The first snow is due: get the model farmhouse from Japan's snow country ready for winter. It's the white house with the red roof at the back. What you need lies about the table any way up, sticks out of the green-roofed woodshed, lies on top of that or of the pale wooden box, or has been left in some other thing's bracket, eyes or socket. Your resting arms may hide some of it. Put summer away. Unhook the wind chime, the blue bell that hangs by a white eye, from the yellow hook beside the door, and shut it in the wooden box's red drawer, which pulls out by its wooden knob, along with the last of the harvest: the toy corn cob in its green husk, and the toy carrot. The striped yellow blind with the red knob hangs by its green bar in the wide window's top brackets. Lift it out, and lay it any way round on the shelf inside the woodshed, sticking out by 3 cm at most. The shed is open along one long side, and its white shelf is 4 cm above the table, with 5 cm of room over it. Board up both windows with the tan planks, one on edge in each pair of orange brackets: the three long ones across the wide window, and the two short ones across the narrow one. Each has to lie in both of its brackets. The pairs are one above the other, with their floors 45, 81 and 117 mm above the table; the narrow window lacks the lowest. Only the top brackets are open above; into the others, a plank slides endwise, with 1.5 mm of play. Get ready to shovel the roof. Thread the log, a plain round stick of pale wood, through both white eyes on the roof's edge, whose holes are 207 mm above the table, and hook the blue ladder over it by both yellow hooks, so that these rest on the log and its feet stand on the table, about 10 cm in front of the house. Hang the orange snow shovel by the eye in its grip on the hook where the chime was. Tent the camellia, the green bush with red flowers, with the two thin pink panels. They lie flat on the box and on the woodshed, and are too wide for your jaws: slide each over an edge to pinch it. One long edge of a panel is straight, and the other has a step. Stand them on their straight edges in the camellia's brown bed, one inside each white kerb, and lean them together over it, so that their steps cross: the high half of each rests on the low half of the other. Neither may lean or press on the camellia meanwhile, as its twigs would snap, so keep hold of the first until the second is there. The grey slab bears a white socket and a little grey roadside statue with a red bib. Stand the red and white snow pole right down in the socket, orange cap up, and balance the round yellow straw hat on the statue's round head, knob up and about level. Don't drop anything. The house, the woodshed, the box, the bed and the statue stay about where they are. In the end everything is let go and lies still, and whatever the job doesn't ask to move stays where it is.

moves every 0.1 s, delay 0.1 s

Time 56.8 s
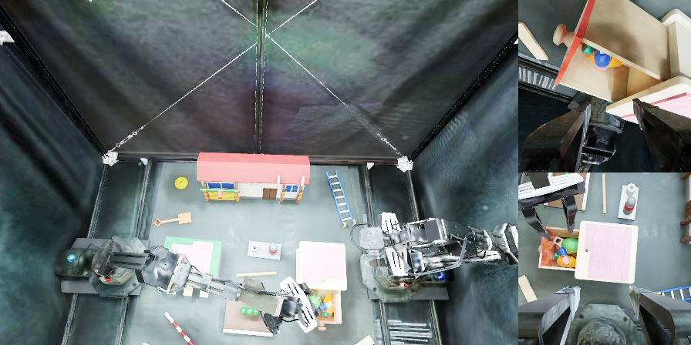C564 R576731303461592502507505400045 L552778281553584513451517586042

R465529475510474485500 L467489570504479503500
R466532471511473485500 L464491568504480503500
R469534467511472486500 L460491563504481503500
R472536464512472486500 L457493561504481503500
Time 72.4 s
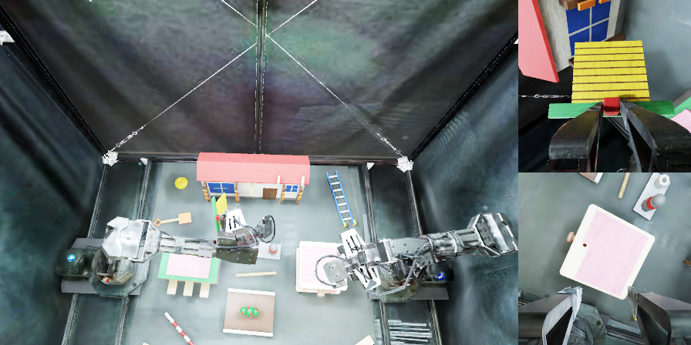C564 R570743301473596506527514405042 L480765340460565564520575436015

R525458508488522516500 L503501506515474482490
R523463506490518514500 L503502507516474482490
R517472503492513511500 L503505507518475482490
R511478501494510509500 L502507507519475483490
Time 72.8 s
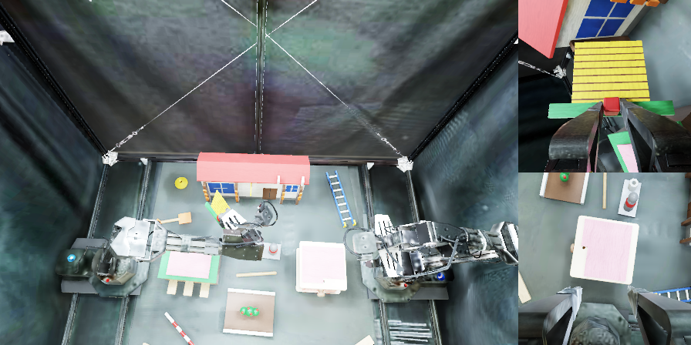C564 R579731304458591503502504400042 L480766341454563563553576463015

R504486499497505505500 L503512507519476483490
R500490498498502503500 L504516506519476483490
R498493498 L506520506519475483490
R497493498 L507523505518475483490
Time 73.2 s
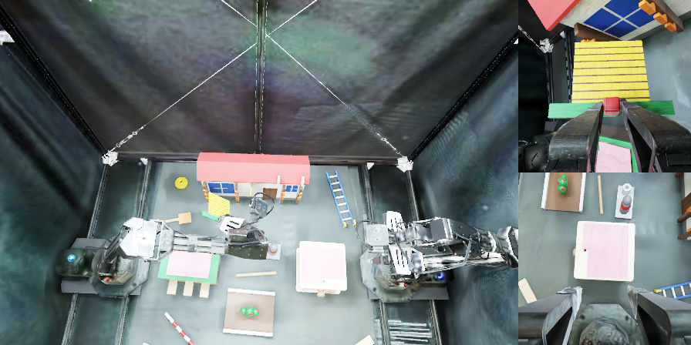C564 R581730304456590503497502400042 L481771342449559562575566500015

R497493499 L508526504517475483490
R497493499 L508527504516474483490
R498496499 L509527504516474483490
R498498499 L509528504515474484490
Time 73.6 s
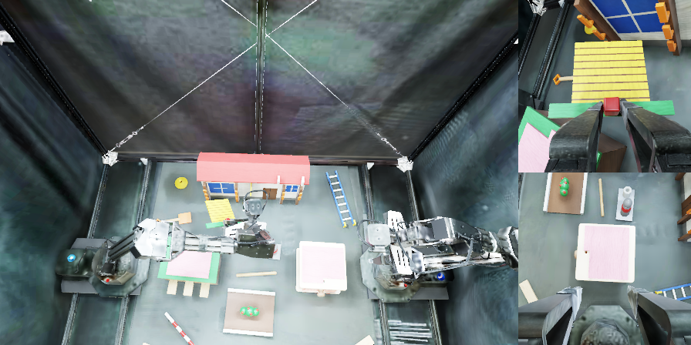C564 R581728304454589503497501400042 L483780342443558557582544537015

L510529504515473484490
L510529503515473485490
L509528503515473485490
L509528503514473486490
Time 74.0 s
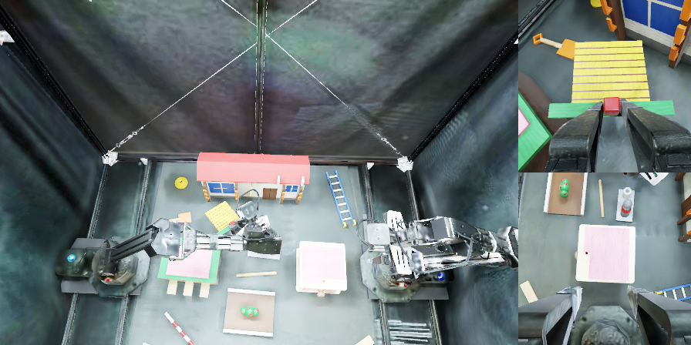C564 R580728304454589502497501400042 L486791342437560549571518569015

L508528504512477488490
L506528504509481491490
L503525504505489495490
L502521503502495498490
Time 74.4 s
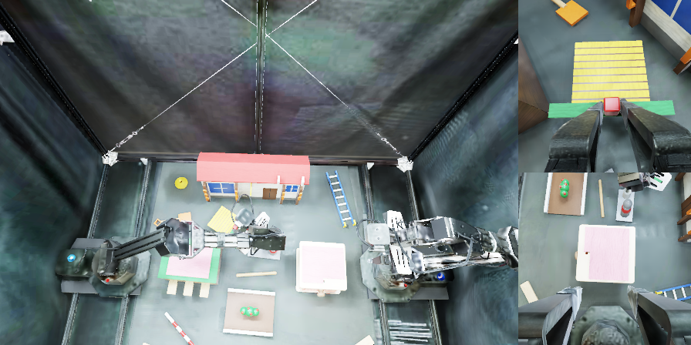C564 R580728304454589502497501400042 L488800342434562542553501584015

L502516503
L501513503
L501507503
L501503503
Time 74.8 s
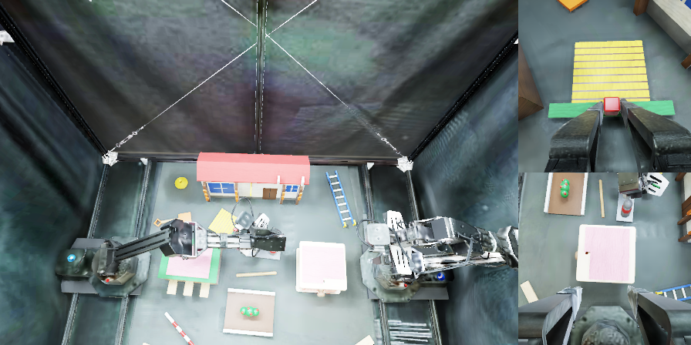C564 R580728304454589502497501400042 L488805342433562541553500585015

L500500503
L500500503
L500500503
L500500503
L500500503
L501500503
L500500501
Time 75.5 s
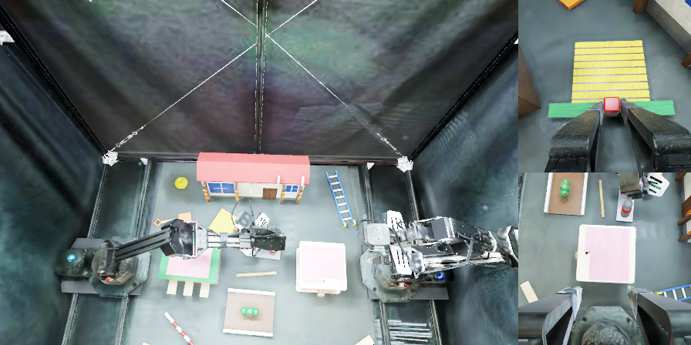C564 R580728304454589502497501400042 L488805342433562541552500585015

hold
hold
hold
L500500500500500500514
L501500500500500500513
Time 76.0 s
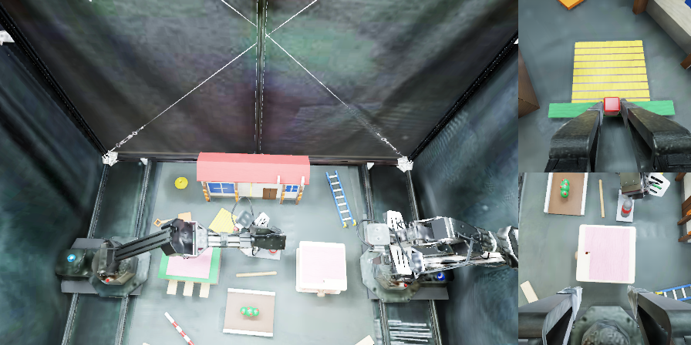C564 R580728304454589502497501400042 L488805342433562541552500585017

L501500500500500500510
hold
hold
hold
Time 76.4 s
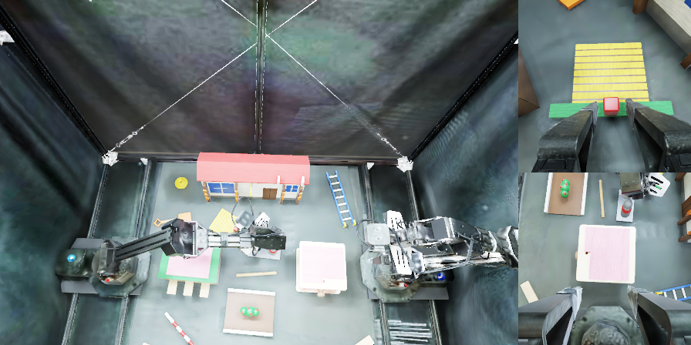C564 R580728304454589502497501400042 L488805342433562541552500586027

L505494496
L511489493
L517481485499503499500
L520477478498505499500
L515472462494515496500
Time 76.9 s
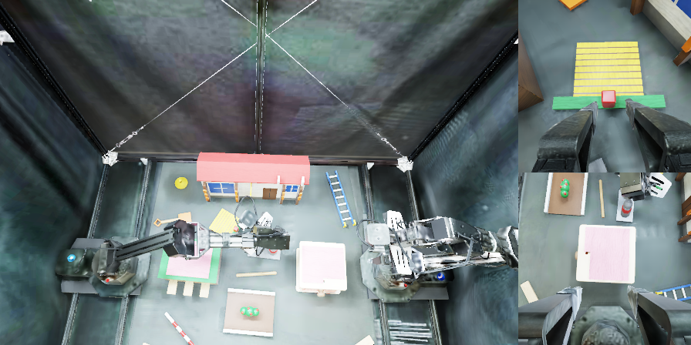C564 R580728304454589502497501400042 L493800339434563540553501585027

L507469449491523494500
L499465441489528492507
L492463438488530491507
L483467441488530492507
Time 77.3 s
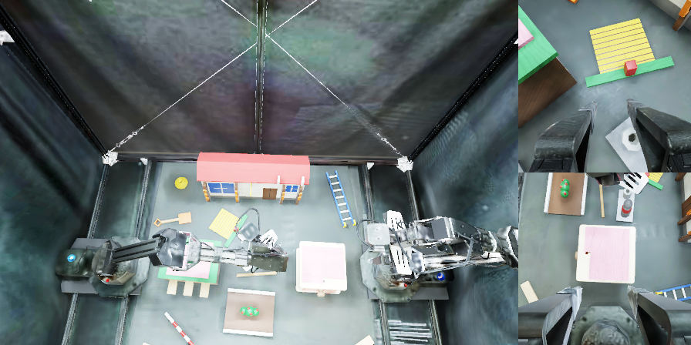C564 R580728304454589502497501400042 L494791321452572549576506565033

L477470444488529492500
L470474446487529493505
L465477447487530493500
L457482451487531493500
